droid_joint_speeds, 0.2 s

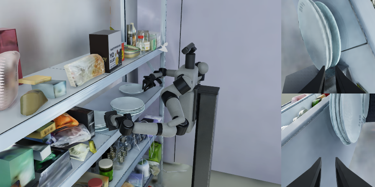R joints 27 74 38 -133 9 -51 -54, 347 -157 94, 20 82 -54, 34 46 82, 20. L joints 39 63 66 -98 6 -71 -59, 336 438 87, 67 -50 -55, -42 36 -83, 15. Camera -362 1679 779, 35 -87 -34, -93 -37 0

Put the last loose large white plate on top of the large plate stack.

[0.29, -0.17, 0.48, 0.20, 0.18, -0.06, -0.24, 0.77, 0.00, 0.00, 0.00, 0.00, 0.00, 0.00, 0.00, 0.84]
